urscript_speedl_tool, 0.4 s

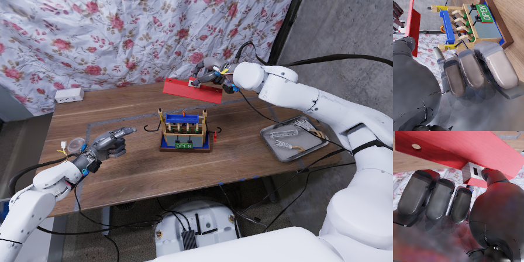R -10 508 577, -63 77 4, -20 -11 -97, 16, tips -42 -143 234, -44 -172 239, -20 -140 138, -1 -142 133, 16 -150 128. L -234 593 403, 99 -8 14, -3 78 63, 33, tips -86 140 213, -85 186 218, -43 153 124, -25 150 119, -9 162 112. Camera 878, 0 83 57, 100 0 0

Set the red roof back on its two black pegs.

speedl(in_tool([-0.027, 0.090, 0.073, 0.12, 0.23, -0.21]), a=5) # right
rq_move(255) # right
set_thumb([0.000, 0.000, 0.000]) # right
set_index([0.000, 0.000, 0.000]) # right
set_middle([0.000, 0.000, 0.000]) # right
set_ring([0.000, 0.000, 0.000]) # right
set_little([0.000, 0.000, 0.000]) # right
speedl(in_tool([0.000, 0.000, 0.000, 0.00, 0.00, 0.00]), a=5) # left
rq_move(162) # left
set_thumb([0.000, 0.000, 0.000]) # left
set_index([0.000, 0.000, 0.000]) # left
set_middle([0.000, 0.000, 0.000]) # left
set_ring([0.000, 0.000, 0.000]) # left
set_little([0.000, 0.000, 0.000]) # left
